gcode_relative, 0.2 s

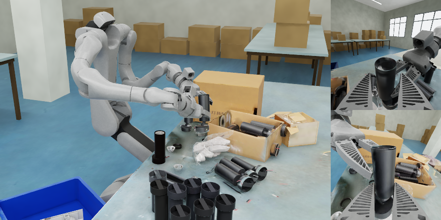R 564 -129 222, 20 84 -50, 98 -15 15, 49. L 552 -98 274, 68 -70 -22, -71 -71 4, 76. Camera 950 -1733 850, -32 88 -34, 94 34 0

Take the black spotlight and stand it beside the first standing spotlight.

T1 G91 G1 X0.0 Y0.0 Z0.0 A0.0 B0.0 C0.0 S36.5
T2 G91 G1 X2.2 Y-2.1 Z-0.3 A-0.3 B-0.4 C0.0 S35.5
